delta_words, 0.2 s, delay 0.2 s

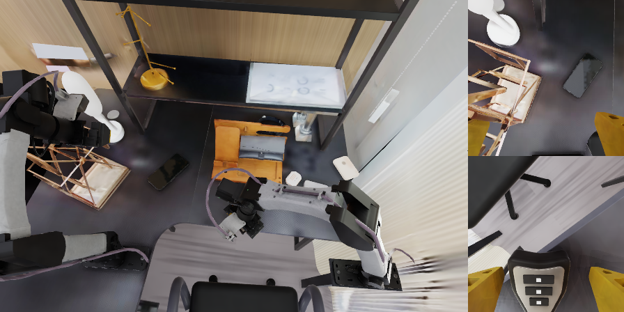R 27 822 217, -13 98 -12, -71 0 71, 77. L -405 532 381, 4 89 46, 100 -1 -6, 94. Camera 842, 0 86 51, 100 0 0

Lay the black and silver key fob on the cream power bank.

R right 5 down 3 near 1 cw 1 tipright 1 close 1
